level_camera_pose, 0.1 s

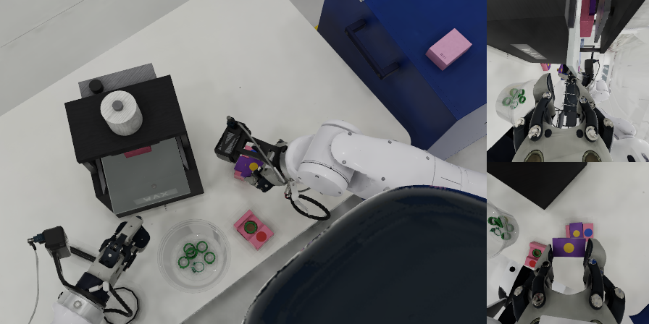R 25 955 302, -45 87 21, 43 1 90, 56. L -184 882 175, 46 19 87, 15 -98 13, 34. Camera 1052, 0 95 31, 100 0 0
R506739325455587521543501590056 L454720294546519587515402513034

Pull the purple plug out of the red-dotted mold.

R517741340452587514527500596040 L452723290547545576537412529034
